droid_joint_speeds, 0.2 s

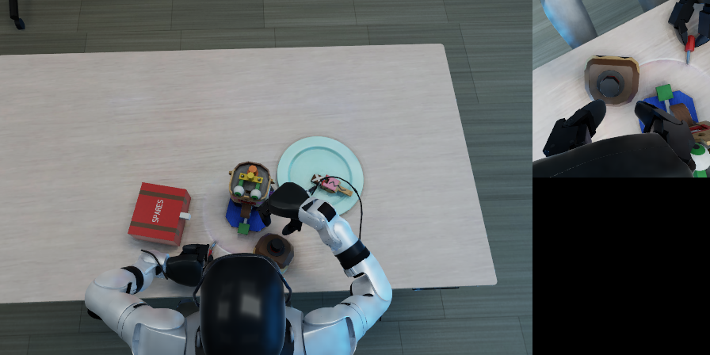R joints -34 -47 23 -11 -22 -8 40, 243 -65 131, -33 17 -93, 45 89 1, 32, tips -10 62 131, -11 100 129, -47 40 57. L joints -44 53 -98 24 92 33 77, 196 116 13, 62 -40 -67, -54 -84 0, 15, tips 2 72 121, 1 95 127, 45 46 56. Camera 28 -32 1064, 34 -1 -94, -1 -100 1

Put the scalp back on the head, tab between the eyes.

[0.21, 0.01, 0.02, -0.09, -0.08, 0.03, -0.10, 0.59, -0.001, -0.007, 0.001, -0.002, 0.006, 0.001, 0.000, 0.000, 0.000, 0.00, 0.00, 0.00, 0.00, 0.00, 0.00, 0.00, 1.00, 0.000, 0.000, 0.000, 0.000, 0.000, 0.000, 0.000, 0.000, 0.000]
